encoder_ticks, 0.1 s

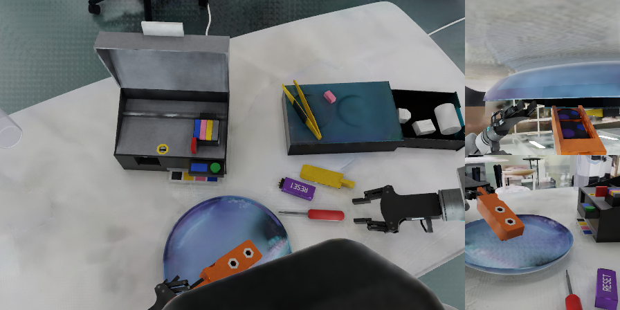R joints -7 90 -76 -41 104 98 -130, 194 -294 52, 35 81 -47, 92 -40 1, 35. L joints -4 -84 167 74 168 -59 -10, 160 46 102, 30 -95 -11, 95 30 -2, 10. Camera 101 10 725, 40 -14 -91, -34 -94 0
1971,3075,1178,1582,3237,3165,568,35,2007,1094,3954,2886,3956,1381,1939,10

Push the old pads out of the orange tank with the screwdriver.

1978,3103,1169,1577,3224,3139,567,36,2007,1094,3954,2886,3956,1381,1939,0
